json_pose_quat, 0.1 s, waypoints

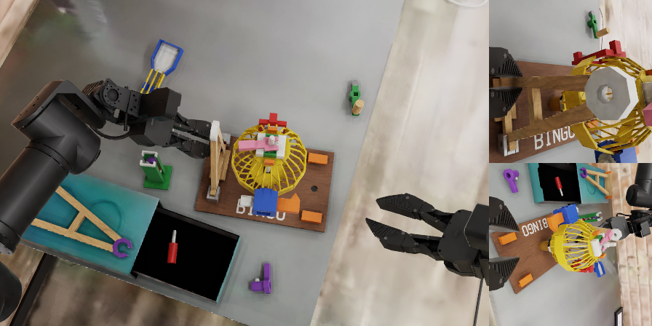R 354 -184 181, 44 69 -57, 84 -54 0, 34. L 525 98 72, -2 -71 -70, -97 18 -16, 12. Camera 154 42 1013, 33 0 -94, -1 -100 0
{"right": {"position": [0.354, -0.184, 0.181], "rotation": [0.224, -0.778, -0.424, -0.406], "gripper": 0.034}, "left": {"position": [0.525, 0.098, 0.072], "rotation": [0.245, 0.564, -0.729, 0.300], "gripper": 0.012}}

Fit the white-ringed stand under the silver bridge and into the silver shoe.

{"right": {"position": [0.354, -0.185, 0.181], "rotation": [0.223, -0.778, -0.424, -0.406]}, "left": {"position": [0.523, 0.098, 0.070], "rotation": [0.238, 0.560, -0.731, 0.308], "gripper": 0.000}}
